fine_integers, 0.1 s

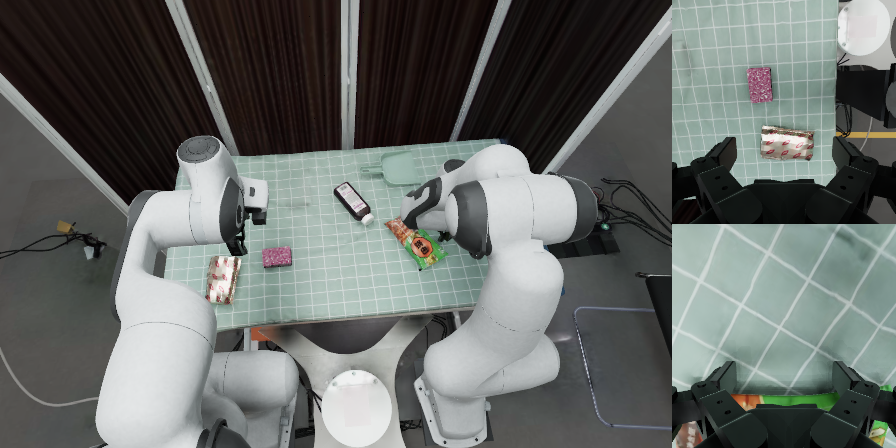R 459 -284 18, -1 0 -100, -85 -53 0, 85. L 332 246 313, 1 -1 -100, -100 2 -1, 85. Camera -102 48 1158, 47 -2 -88, -7 -100 -1
45895,-28415,1778,-27431,15304,115,8497,33192,24641,31293,-21942,22447,-279,8494

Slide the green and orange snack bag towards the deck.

45304,-27264,1594,-27462,15271,133,8498,33189,24641,31291,-21942,22447,-278,8495
